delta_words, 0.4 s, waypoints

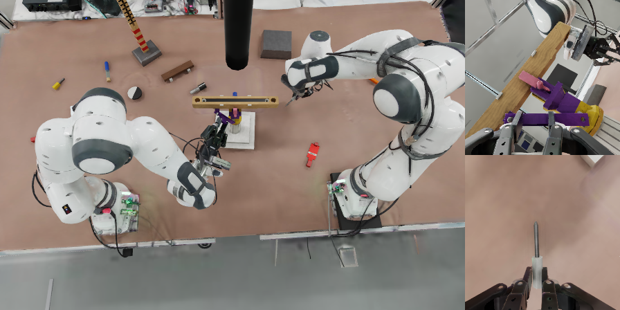R 297 1090 623, 0 100 -10, -72 7 69, 13. L -45 948 423, 41 -26 87, 54 84 -1, 34. Camera 1164, 0 96 29, 100 0 0

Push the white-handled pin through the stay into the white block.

R left 21 up 45 near 59 tipnear 24 cw 21 tipleft 9 close 13 L right 0 close 34
